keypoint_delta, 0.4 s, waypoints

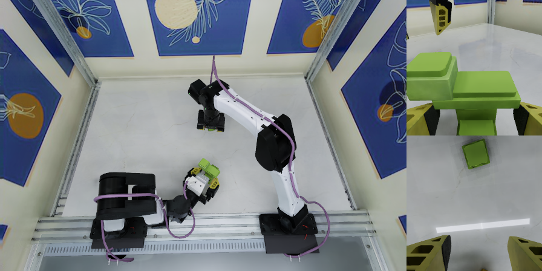R 22 740 469, 0 99 11, 99 1 -12, 49. L 10 760 280, 58 13 81, 81 1 -58, 63. Camera 851, -1 86 51, 100 1 0

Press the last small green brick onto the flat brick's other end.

R506528573487500480494500523 L500500500494500504506500496
